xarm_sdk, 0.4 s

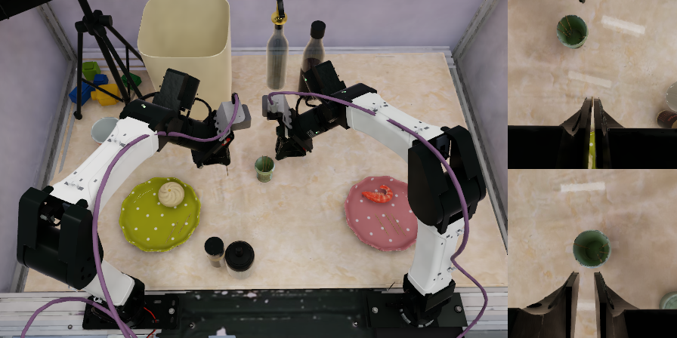R 340 -19 118, -6 78 -62, 99 -1 -11, 13. L 292 96 172, 13 -71 -69, -97 -25 8, 0. Camera -159 30 953, 48 1 -88, -1 -100 -1
right.set_servo_cartesian([339.8, -19.2, 117.5, -169.5, -51.1, 81.2])
right.set_gripper_position(129)
left.set_servo_cartesian([292.0, 95.7, 172.5, 173.8, -45.7, -71.3])
left.set_gripper_position(4)

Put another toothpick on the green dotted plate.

right.set_servo_cartesian([356.9, -1.7, 111.4, -171.0, -58.5, 87.7])
left.set_servo_cartesian([241.6, 191.8, 140.8, 178.5, -31.2, -41.1])
left.set_gripper_position(0)
